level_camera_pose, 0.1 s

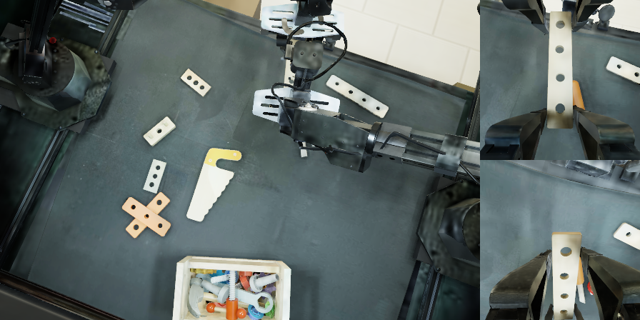R 111 679 358, -1 100 -1, 100 1 -9, 29. L 99 690 248, 3 87 50, 99 2 -11, 29. Camera 779, 0 98 18, 100 0 0
R528670339499600499600501491029 L525672312503587550599502489029

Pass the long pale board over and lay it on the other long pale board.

R528670339499600499600501491019 L525672312503587550599502489015
